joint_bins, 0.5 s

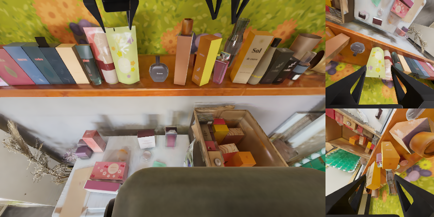R joints -121 31 -83 -67 19 -4 -98, 509 -123 597, 9 -20 -98, 87 49 -2, 70. L joints -135 45 -104 -73 22 -55 -77, 431 176 591, 25 9 -96, -36 93 -1, 61. Torso joints 705. Base. Camera 63 60 671, 69 0 -72, 0 -100 0

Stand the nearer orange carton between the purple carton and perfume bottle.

108 131 120 111 127 132 130 199 128 128 128 128 128 128 128 172 128 128 128 128
